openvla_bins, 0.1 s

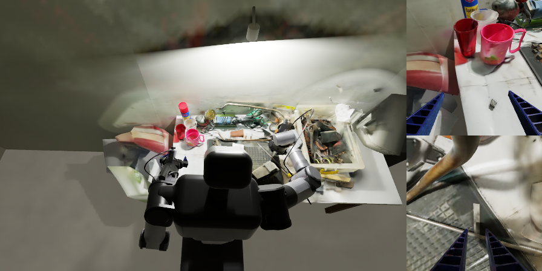R 480 113 1430, 13 30 95, 83 49 -27, 29. L -165 127 1343, 13 -46 88, 98 16 -6, 103. Camera 1369, -1 -47 -88

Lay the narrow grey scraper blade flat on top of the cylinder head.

128 129 130 133 130 127 58 128 128 128 128 128 128 255
